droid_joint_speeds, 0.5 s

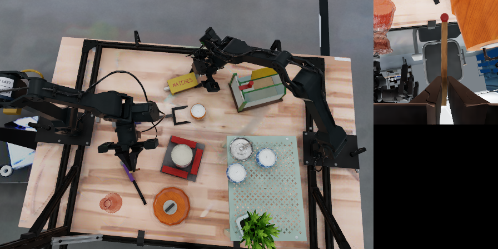R joints -36 139 102 -29 -32 -53, 241 27 19, -23 58 -78, -91 -40 -3, 58. L joints 3 80 42 -34 63 -98, -141 198 163, -89 -19 -42, 13 -98 17, 5. Camera -200 25 1005, 25 2 -97, 9 -100 1

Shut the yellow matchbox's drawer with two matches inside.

[0.00, 0.00, 0.00, 0.00, 0.00, 0.00, 0.42, -0.35, -0.25, -0.21, 0.37, 0.03, -0.58, 1.00]
